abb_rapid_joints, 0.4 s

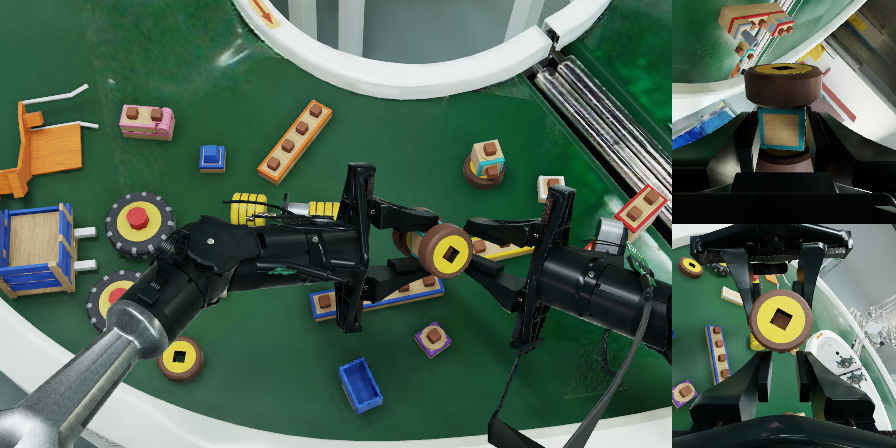R joints 10 101 -72 82 54 31, 395 -34 212, 35 87 -35, 73 -2 68, 22. L joints -21 97 -71 -81 41 -37, 384 4 218, 42 -84 -36, 73 7 68, 33. Camera 10 22 1019, 42 9 -90, 20 -98 0
T_ROB_R: MoveAbsJ [10.4,100.8,-72.2,82.0,54.1,31.2], vmax, fine, tool0;
T_ROB_R: g_MoveTo 22.4;
T_ROB_L: MoveAbsJ [-20.6,97.3,-70.6,-80.6,40.9,-37.3], vmax, fine, tool0;
T_ROB_L: g_MoveTo 32.7;

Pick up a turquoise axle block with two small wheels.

T_ROB_R: MoveAbsJ [7.2,98.6,-70.9,80.3,57.1,31.7], vmax, fine, tool0;
T_ROB_R: g_MoveTo 21.5;
T_ROB_L: MoveAbsJ [-20.6,97.1,-70.5,-80.6,41.4,-36.9], vmax, fine, tool0;
T_ROB_L: g_MoveTo 0.0;
